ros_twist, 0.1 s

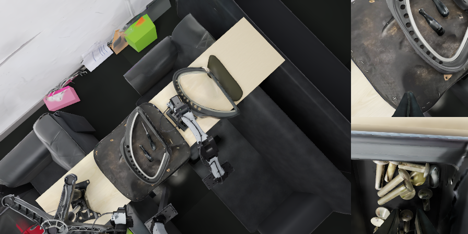R 468 -268 22, 7 2 -100, 20 -98 -1, 17. L 228 271 285, 56 -40 -72, -57 -82 1, 0. Camera 373 -160 1466, 6 -5 -100, -60 -80 0

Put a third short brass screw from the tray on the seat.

right_twist: {linear: {x: -0.005, y: 0.000, z: -0.001}, angular: {x: 0.00, y: 0.00, z: 0.00}}
right_gripper: {position: 0.017}
left_twist: {linear: {x: 0.000, y: 0.000, z: 0.000}, angular: {x: 0.00, y: 0.00, z: 0.00}}
left_gripper: {position: 0.000}
